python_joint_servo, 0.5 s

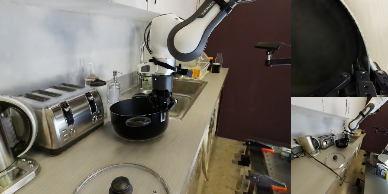R joints 9 8 -3 -132 3 141 -65, 517 58 102, -2 3 -100, -93 37 2, 5. Camera 327 646 396, 38 -87 -33, -92 -40 0
arm.servo_j([0.150, 0.146, -0.048, -2.306, 0.046, 2.464, -1.139])
arm.gripper.move(0.005)

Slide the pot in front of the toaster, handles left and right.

arm.servo_j([0.269, 0.166, -0.034, -2.253, -0.009, 2.442, -0.550])
arm.gripper.move(0.000)
